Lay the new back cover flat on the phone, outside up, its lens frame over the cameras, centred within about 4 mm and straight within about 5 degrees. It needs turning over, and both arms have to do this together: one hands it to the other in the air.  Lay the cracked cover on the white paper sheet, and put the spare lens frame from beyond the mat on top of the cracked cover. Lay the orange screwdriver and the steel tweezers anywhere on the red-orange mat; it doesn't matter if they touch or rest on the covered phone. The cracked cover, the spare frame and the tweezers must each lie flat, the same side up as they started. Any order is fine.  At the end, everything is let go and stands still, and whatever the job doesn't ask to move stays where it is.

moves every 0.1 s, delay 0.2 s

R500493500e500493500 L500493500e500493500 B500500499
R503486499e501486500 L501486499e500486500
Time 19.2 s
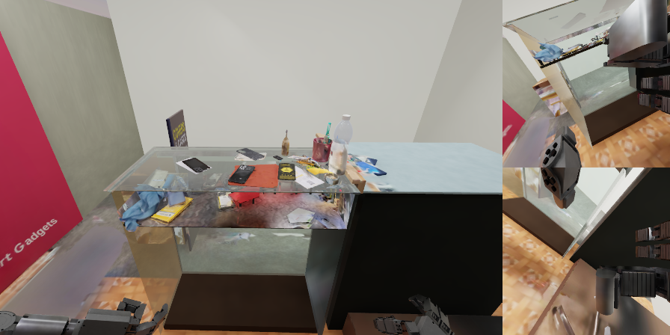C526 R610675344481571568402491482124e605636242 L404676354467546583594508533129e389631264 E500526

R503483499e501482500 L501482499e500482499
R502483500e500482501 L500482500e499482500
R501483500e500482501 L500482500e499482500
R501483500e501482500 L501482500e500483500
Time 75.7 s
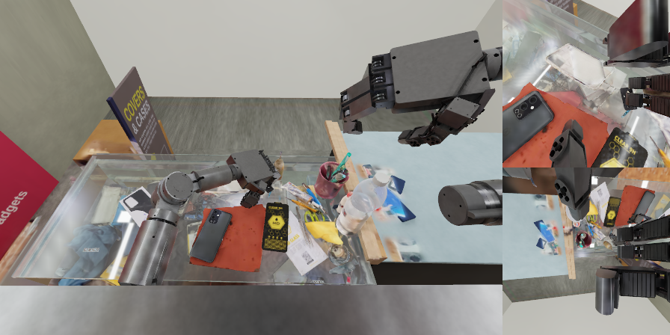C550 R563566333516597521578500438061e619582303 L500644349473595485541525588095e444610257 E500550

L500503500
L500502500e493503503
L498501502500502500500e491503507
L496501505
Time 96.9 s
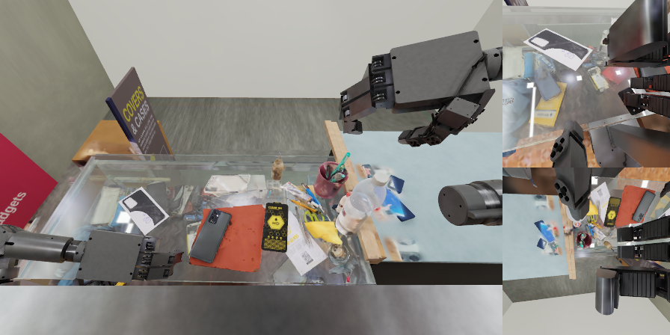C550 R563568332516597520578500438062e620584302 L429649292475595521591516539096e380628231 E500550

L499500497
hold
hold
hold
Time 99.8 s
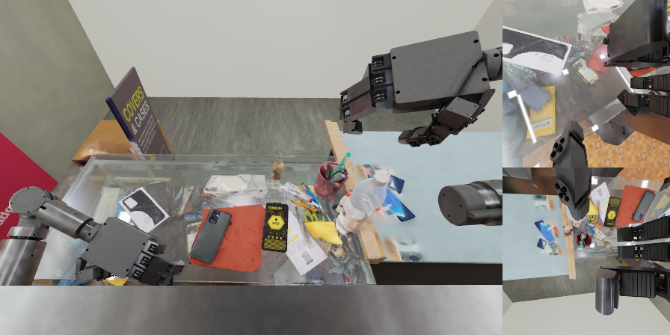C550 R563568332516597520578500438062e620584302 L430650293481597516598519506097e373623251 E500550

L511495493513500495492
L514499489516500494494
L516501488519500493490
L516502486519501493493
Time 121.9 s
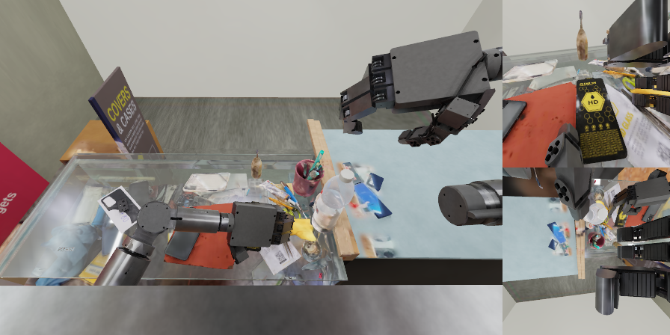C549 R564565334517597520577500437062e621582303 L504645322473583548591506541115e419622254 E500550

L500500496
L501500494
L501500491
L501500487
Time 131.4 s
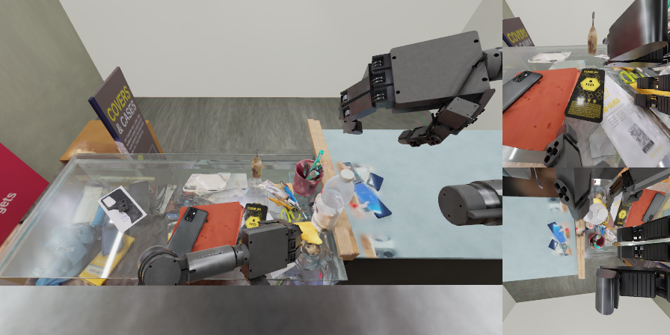C549 R564565334517597520577500437062e621582303 L508645308461582542578506562120e426621230 E500550

hold
L499500500
L498500501
L496499503
L494499504
L494500504
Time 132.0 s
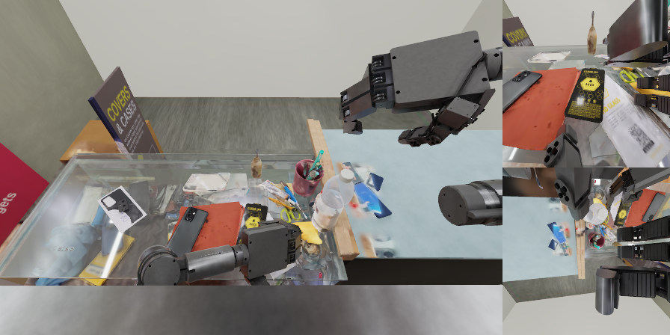C549 R564565334517597520577500437062e621582303 L507645308461582542579506561120e425621230 E500550

L494500504
L496500503
L497500502
L498497501
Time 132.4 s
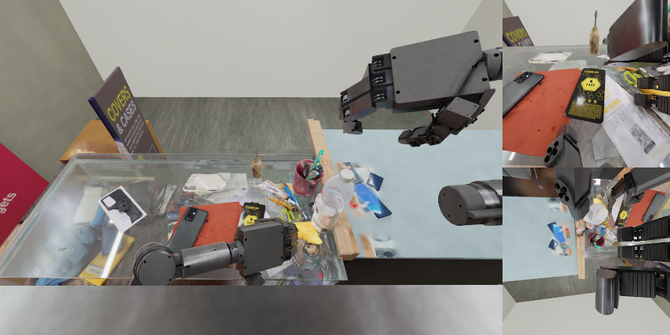C549 R564565334517597520577500437062e621582303 L505645310461582542579506561120e424622231 E500550

L499495501
L501492500499497499500
L502490498498493498500
L504491496498490497500
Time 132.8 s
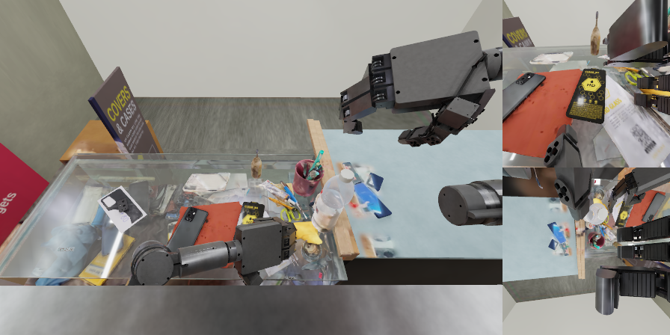C549 R564565334517597520577500437062e621582303 L504644310460582541578506562120e424622231 E500550

L505492495497489496500
L503494496497490497500
L502497497498492498500
L501499499499496499500
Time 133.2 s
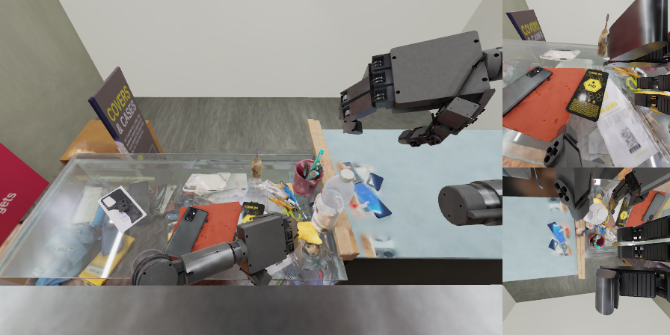C549 R564565334517597520577500437062e621582303 L505641309459585532569506573120e430619224 E500550

L500500500
hold
hold
B495498500
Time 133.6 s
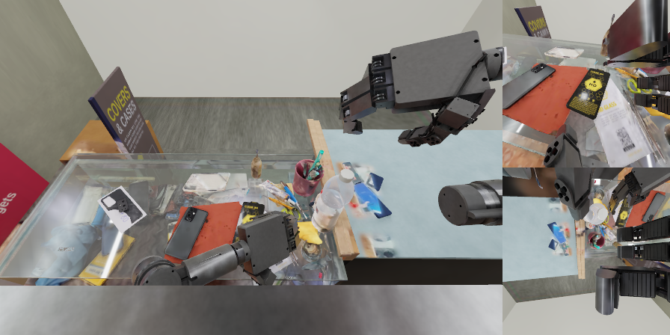C549 R564565334517597520577500437062e621582302 L506640308458586529565506576120e432617220 E500550

B490496500
B486495500
B483493500
B482493500
B482493500
B482493500
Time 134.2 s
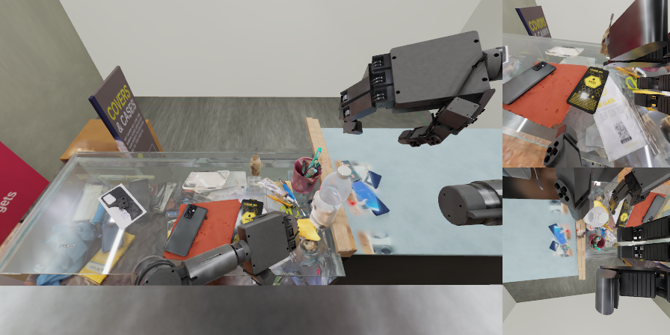C550 R567569334516597520578500437062e624585303 L509643308458586529564506576120e436620220 E500550

B482493500
B483493500
B483493500
B483492500
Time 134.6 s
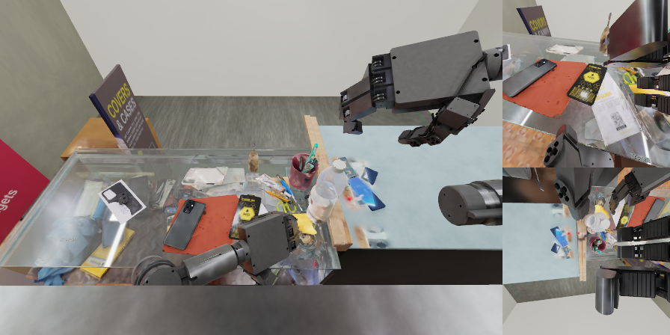C550 R563568332516597520578500438062e619585301 L505643305458586529564506577120e432620217 E500550

B482492500
B482492500
B482493500
B482493500
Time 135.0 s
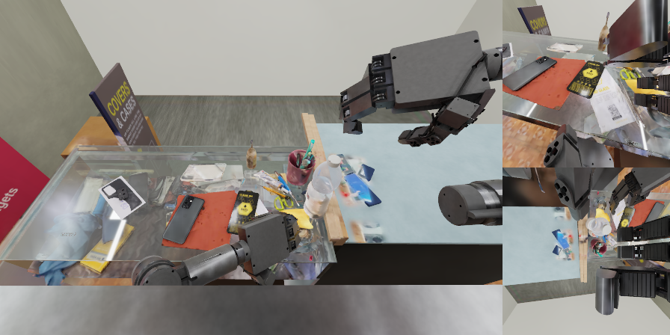C551 R563569330516597521578500438062e620586300 L505644303458586529564506577120e433621215 E500550

B482493500
B487495500
B491496500
B496498500
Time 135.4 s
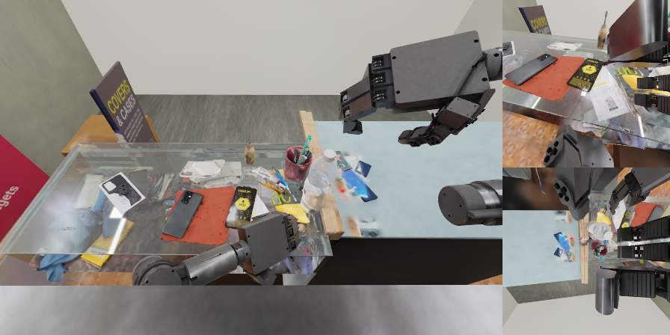C550 R564571335516597521578500438062e621588305 L506646309458586528564506577120e433623220 E500550

hold
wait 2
L501501500
L501502499501501499500
L501505499503501499500
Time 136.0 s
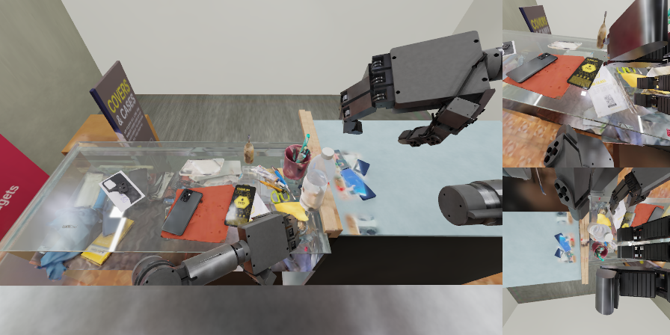C550 R562568332516597520578500437062e618585302 L503643306458586529564506577120e430620218 E500550

L502508498504501499500
L502509498504501498500
L502509498504501498500
L502506499503501499500
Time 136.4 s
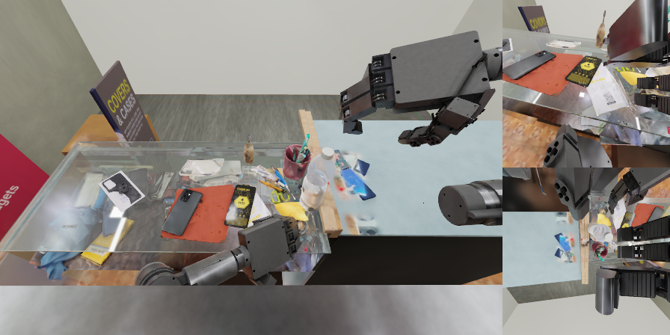C550 R562568332516597520578500437062e618585302 L504646305460586532565501576120e426622218 E500550

L501503499
hold
hold
hold
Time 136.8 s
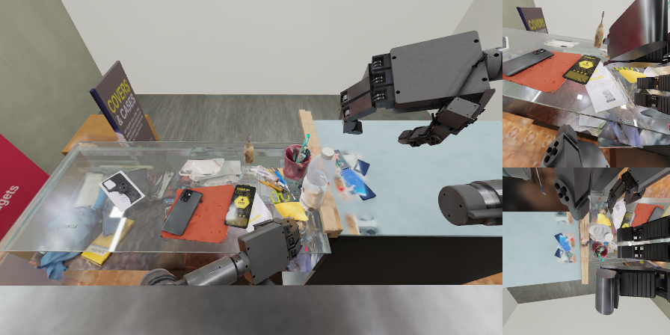C550 R562568332516597520578500437062e618585302 L505648305462585535566498575120e421624219 E500550

hold
L500501501
L500502501
L500503501
L500504501
L500504501
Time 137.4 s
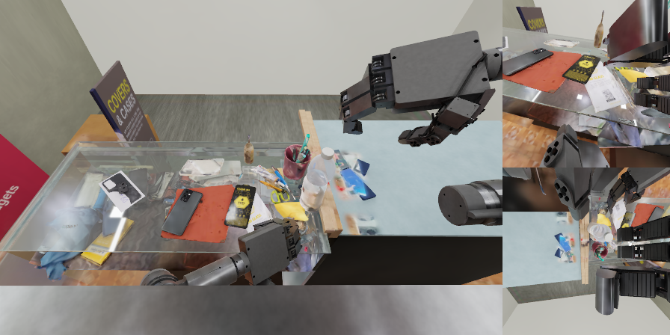C550 R562568332516597520578500437062e618585302 L505649305462585535566498575120e421624219 E500550

L500504501
L500503501
L500502501
L499501499
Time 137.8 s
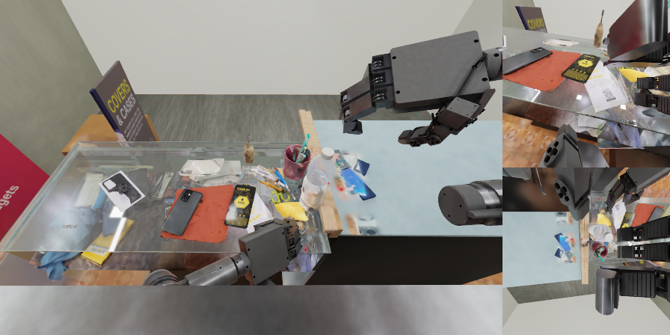C550 R562568332516597520578500437062e618585302 L505650306462585536566497575120e420624220 E500550

L499501497
L499501495
L499500493
L499500491
